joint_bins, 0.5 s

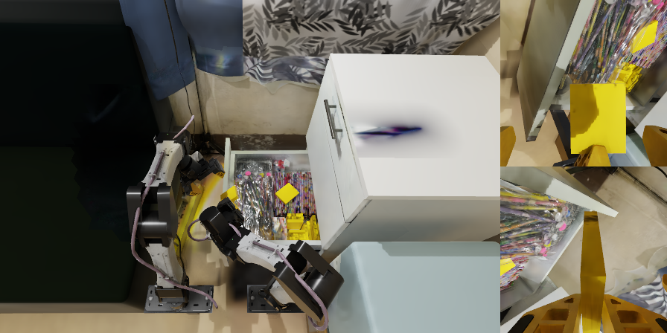R joints 50 76 28 6 42 -96, 287 7 437, 87 -1 -49, 40 59 70, 12. L joints 0 110 92 -74 30 -22, 353 79 460, -4 -49 -87, 41 -80 44, 90. Camera -117 -44 1299, 54 -2 -84, 0 -100 2

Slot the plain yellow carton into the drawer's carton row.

76 109 149 56 87 139 0 129 128 130 125 127 130 245
